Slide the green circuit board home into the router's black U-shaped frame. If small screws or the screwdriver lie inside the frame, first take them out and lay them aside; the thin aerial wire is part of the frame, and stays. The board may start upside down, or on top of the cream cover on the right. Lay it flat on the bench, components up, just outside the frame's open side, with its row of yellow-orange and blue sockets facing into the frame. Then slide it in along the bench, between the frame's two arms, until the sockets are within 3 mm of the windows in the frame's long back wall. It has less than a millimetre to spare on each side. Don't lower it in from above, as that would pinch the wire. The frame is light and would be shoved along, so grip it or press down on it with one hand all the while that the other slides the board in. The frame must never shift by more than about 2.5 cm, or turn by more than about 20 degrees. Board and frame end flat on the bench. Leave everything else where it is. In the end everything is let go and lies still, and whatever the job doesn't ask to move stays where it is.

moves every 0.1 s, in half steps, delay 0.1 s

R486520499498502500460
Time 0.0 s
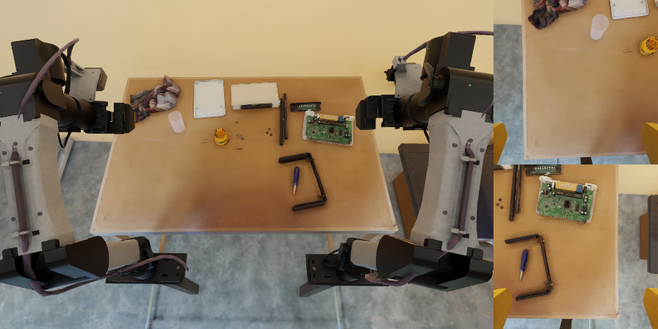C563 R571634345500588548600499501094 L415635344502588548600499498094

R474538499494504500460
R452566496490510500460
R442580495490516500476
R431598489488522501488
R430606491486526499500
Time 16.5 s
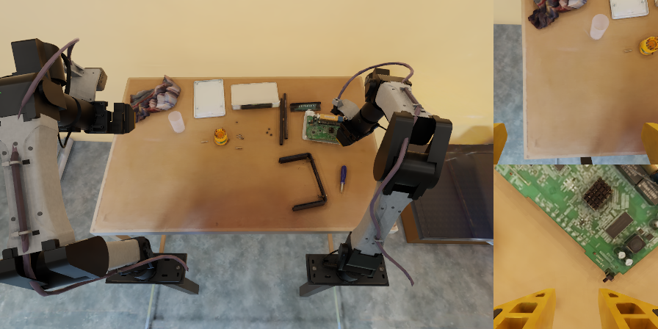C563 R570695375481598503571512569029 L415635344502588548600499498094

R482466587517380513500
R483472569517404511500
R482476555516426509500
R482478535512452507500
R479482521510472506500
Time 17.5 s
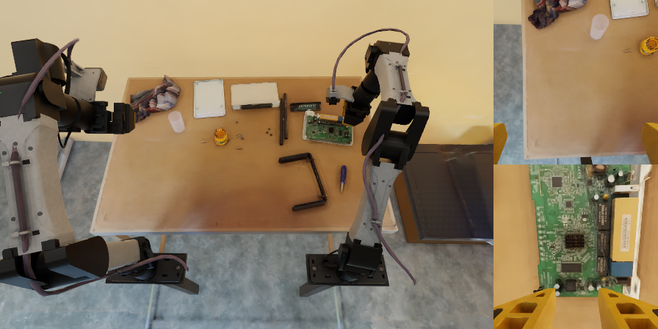C563 R569692388475597495517510598029 L415635344502588548600499498094

R488490503
R496490502
R500494500
R502494500
R502496500
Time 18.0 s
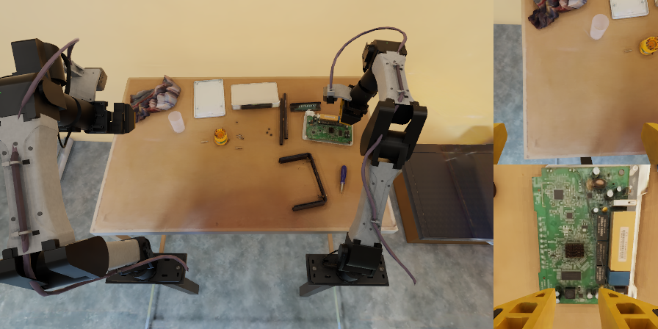C563 R567691388474596495516509598029 L415635344502588548600499498094

R502496500
R502496500
R502496500
R502496500
R502496500
R502496500
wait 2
R486516499
R474532495502500500500
R471532489
R473530485498500500500
R482526491
R485524489
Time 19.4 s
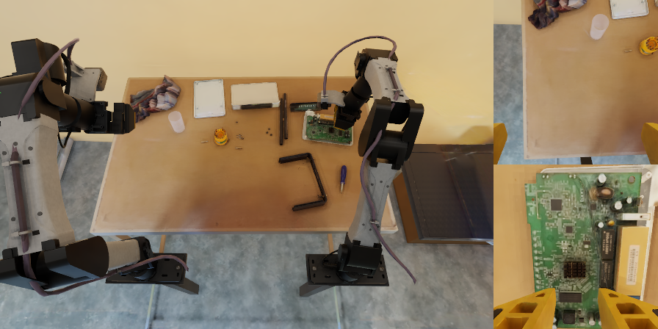C563 R564699388475597496515508598029 L415635344502588548600499498094

R485522489
R488514491
R490510492
R492510494
R494512492
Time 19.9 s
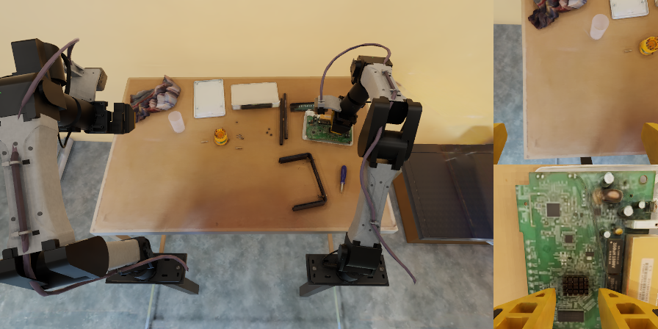C563 R563703387475597496516509598029 L415635344502588548600499498094

R494514492
R494514492
R494508492
R494506492
R494504492
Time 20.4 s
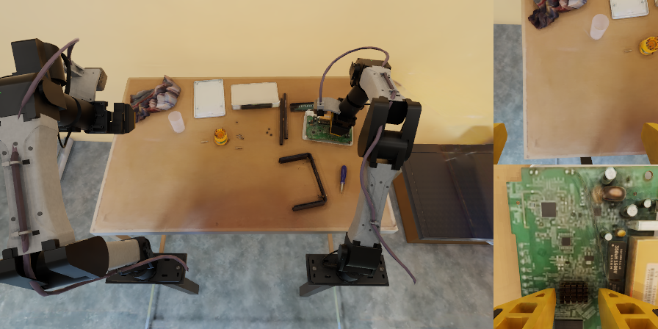C563 R563705387475597496516508598029 L415635344502588548600499498094

R494502492
R494502492
R494502492
R494500494
R496498498
hold
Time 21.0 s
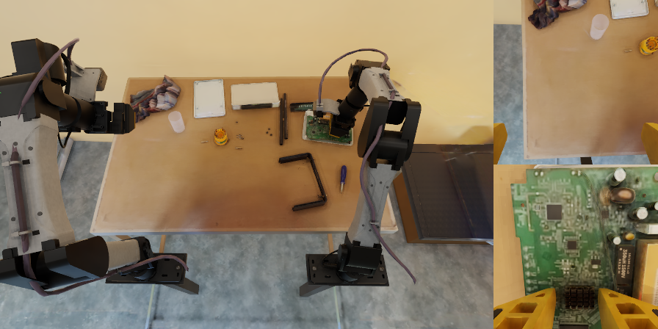C563 R562706386475597495516509598029 L415635344502588548600499498094

hold
hold
hold
hold
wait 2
R500500500502500500471
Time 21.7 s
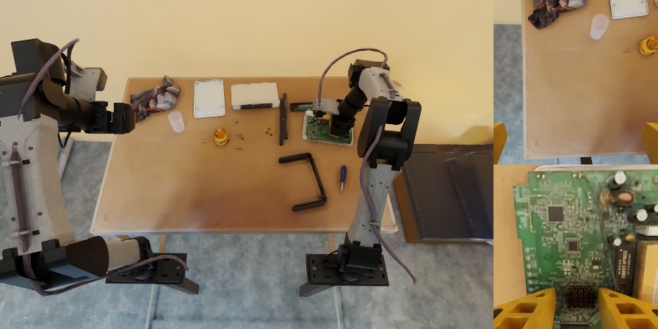C563 R562705386475597495516509598029 L415635344502588548600499498094

R500500500502500500471
R500500498500500500481
R500500500500500500481
R500500500500500500481
R500478500
R500454498
R488428491502510500490
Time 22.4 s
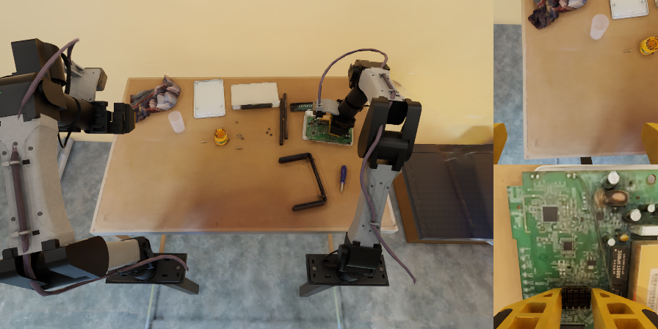C563 R562705384474596493516511598020 L415635344502588548600499498094

R476404493510518498490
R436422465512542495490
R403460428508564496490
R381496401498582498490
R381514391492592500490
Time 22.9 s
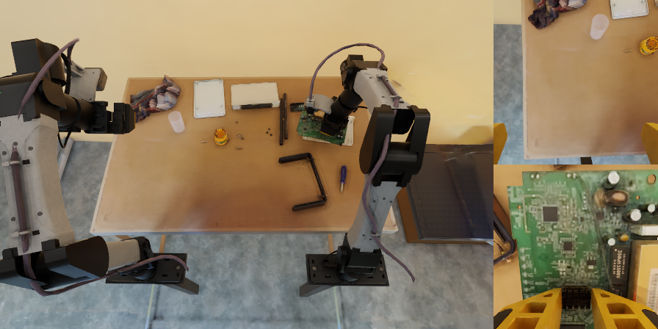C563 R546693375476597508537502593020 L415635344502588548600499498094

R391516395490600498490
R397514399492606496490
R402512404496610494490
R404514406498612492490
R408514412500614492490
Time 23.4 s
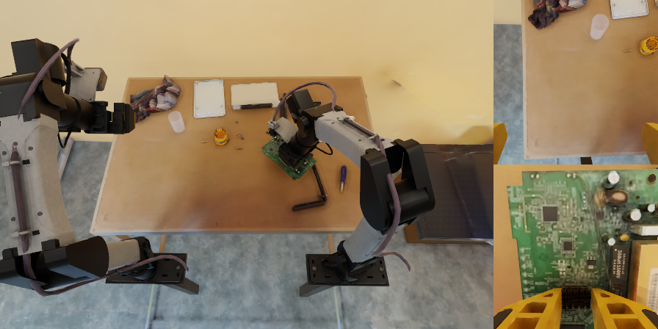C563 R521695352481597515575504566020 L415635344502588548600499498094

R410514418504616492490
R425526433508612492490
R438538447510604492490
R479564481508578490490
R506582508508554490490
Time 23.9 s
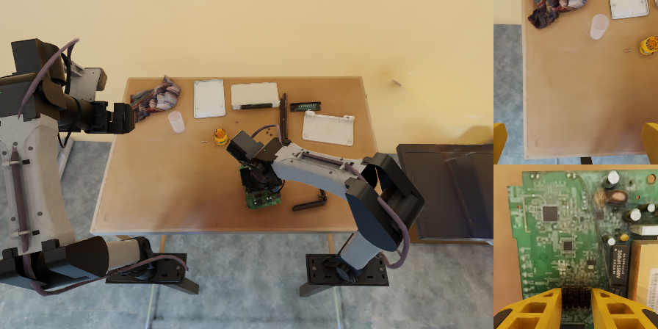C563 R500698331494598520598503519020 L415635344502588548600499498094

R521574521508534490490
R529566515505520486490
R525544513505512486490
R521530513505508488490
R519520515505506488490
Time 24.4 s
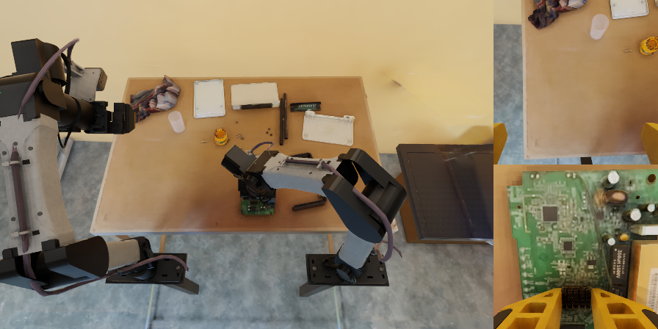C563 R500708331497598522600503502020 L415635344502588548600499498094

R519520515503504488490
R519520515503504488490
R519520515503504488490
R515514513504502490490
R510510510504502494490
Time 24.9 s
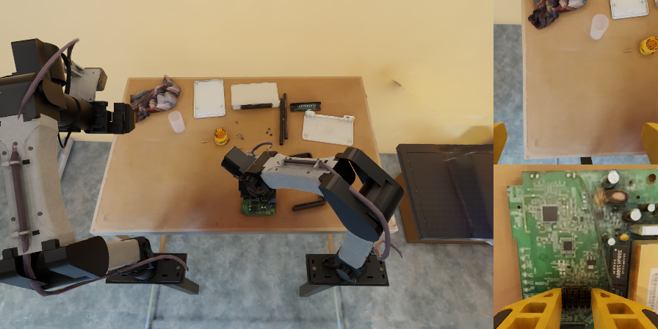C563 R501709332500597523600499501020 L415635344502588548600499498094

R506508506
R504506502
R504506502
R504506502
R504506502
R502506500
R502506500
R504506500
R502506500
R502506500
R502506500
R496482504502500504514 L520514497502510500460
R490458508508500510511 L538528496502522498460
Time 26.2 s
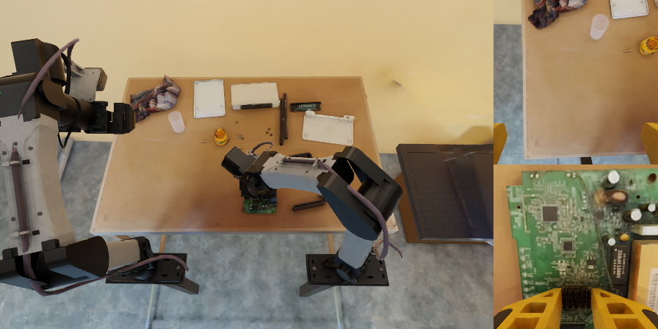C563 R501710333501597524600499500021 L415636344502588548600499498074

R489430515515496517509 L576552489504542496461
R485402519521488527500 L601566485506556494479
R511402530525454531500 L625580478508568492490
R541422532525418527500 L633586478508574492500
R567450523521386517500 L637590474506578492500
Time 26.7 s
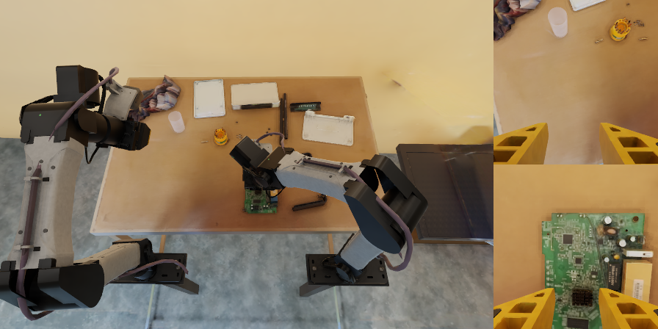C563 R503699339488593535599510507030 L431648343518586548595498469035

R563460513523364513500 L637590472506578492500
R550458510527350517500 L635590470506578492500
R540452508531340523500 L635590468506578492500
R536444508533334527500 L633590468504580492500
R535432528542330534500 L633596466502580492500
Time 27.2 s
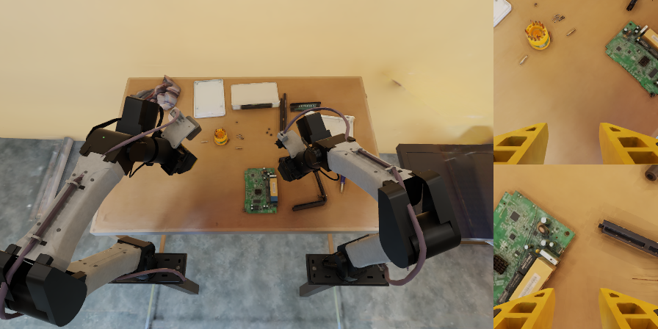C563 R526697345462591518569515571030 L462669340546582535564498423035

R534426543548338540500 L633602464502580492500
R538426548552344544500 L630600460502580492500
R530432547552366544500 L618592459502576494500
R520440543552388542500 L608582459502570494500
R500452536548422536500 L582562464502556494500
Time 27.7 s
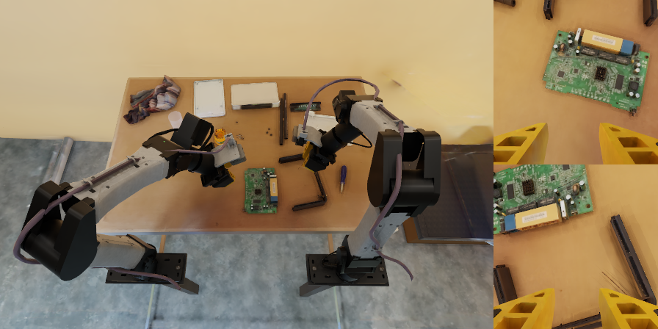C563 R537691351444582487501517599030 L487689337560579511520499402035

R483460525539452526500 L563546471502544494500
R477464513527474521500 L539518482502530494500
R476466511517486517500 L527502487502520494500
R478468509511492516500 L520490493502512494500
R478468509509496514500 L520486497502510494500
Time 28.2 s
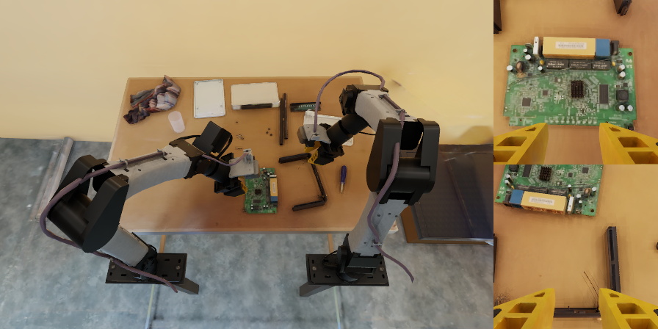C563 R538690353441580486481503598030 L492697333561579501504498400035

R480474507507498512500 L518486497502508494500
R486482503504500508500 L518486497502508494500
R492486502 L514490497502506494500
R496490500 L510494500
R498492500 L506496500
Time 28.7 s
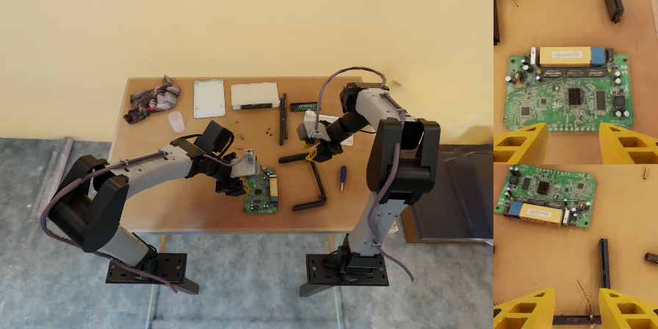C563 R536687354437577487480500598030 L494695333563578500501499400035

R500492500 L504498502
R500494500 L502498504
R500494500
R500496500
hold
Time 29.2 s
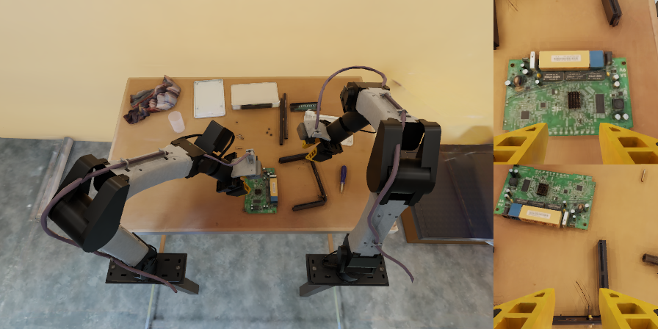C563 R536687354437577488480499598030 L495695333563577499500499400035

hold
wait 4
R503522512 L512512501
R503540526 L528522501500498500500
R504562536 L536538496
R504578534492500498500 L534544494494494504500
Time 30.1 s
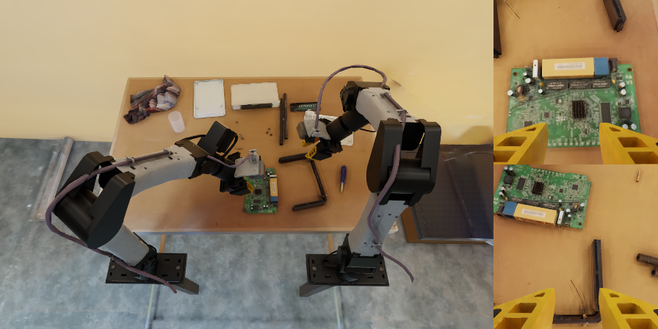C563 R536688357437577491480495598030 L500697333565576500498502400035

R505580526490500498500 L526544495494492506500
R505558516492500498500 L512532495494492506500
R503550512 L502528498496492506500
R502548510 L498530498496492506500
R502552510494500498500 L496534496496494506500
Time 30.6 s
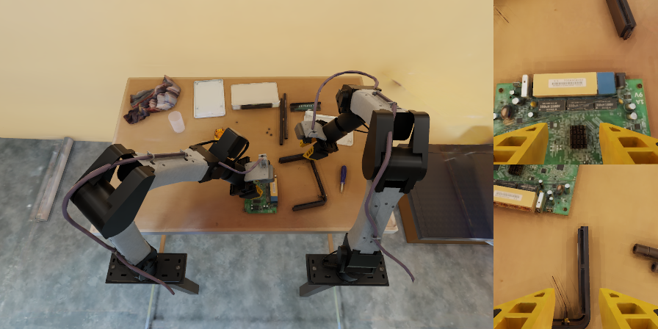C563 R536696361437577490480497598030 L504702334565576500499501400035

R502550504492500498500 L494534492496496506500
R502546502492500498500 L490534490496496506500
R502544502492500498500 L487534487494496506500
R502546502492500498500 L483538483492496508500
R500546502494500498500 L481540481492496508500
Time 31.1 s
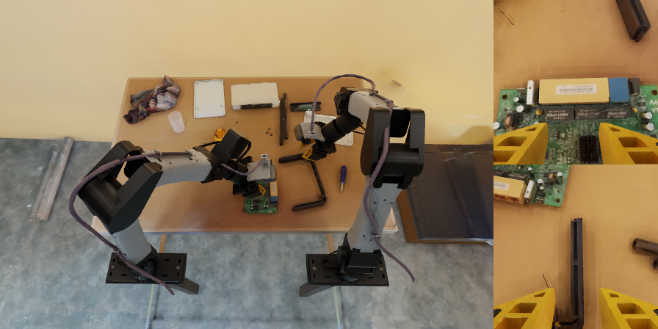C563 R536700362437577490480497598030 L506704335566575502500502400035

R500544500494500498500 L481538481492496508500
R502538496492500498500 L481534481492496508500
R502536492490500498500 L481530481492496508500
R502534492490500498500 L481528481492496508500
R502532492492500498500 L481526481492496508500
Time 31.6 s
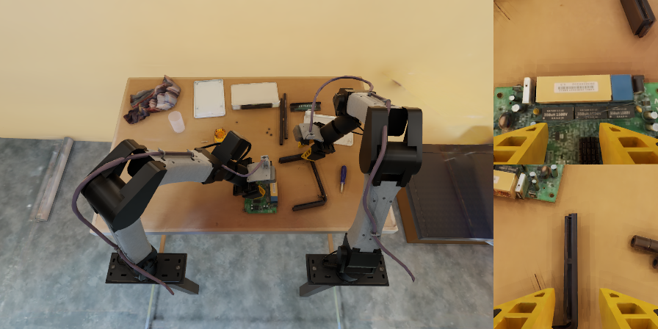C563 R536702364437577490480496598030 L506706335566575502500502400035

R502530492492500498500 L481526481492496508500
R502530492492500498500 L485520485494496508500
R502526492492500498500 L492512490496498506500
R502518494 L494506494
R502508496 L496504496
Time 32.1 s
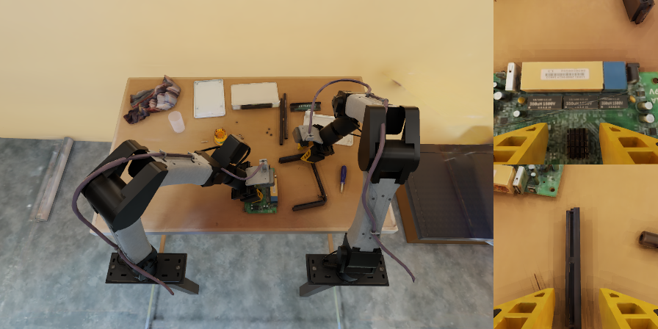C563 R536705363437577488480499598030 L504709333564577501501500400035

R502504498 L496502498
R500502496
R500502496
hold
hold
